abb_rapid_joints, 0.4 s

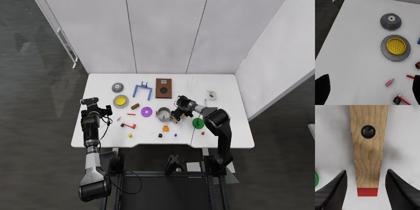R joints 36 118 -72 -25 51 -78, 343 -146 32, 18 -24 -95, 79 62 -1, 46. L joints 14 48 -43 1 46 -1, 239 372 249, 65 19 -74, 26 -96 -2, 99. Camera -151 46 1043, 47 0 -88, 2 -100 1
T_ROB_R: MoveAbsJ [35.8,118.4,-72.1,-25.1,51.3,-77.8], vmax, fine, tool0;
T_ROB_R: g_MoveTo 46.5;
T_ROB_L: MoveAbsJ [13.9,48.2,-43.0,1.1,45.6,-0.8], vmax, fine, tool0;
T_ROB_L: g_MoveTo 99.4;

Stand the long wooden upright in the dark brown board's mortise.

T_ROB_R: MoveAbsJ [35.2,120.1,-71.4,-27.1,48.9,-76.0], vmax, fine, tool0;
T_ROB_R: g_MoveTo 47.9;
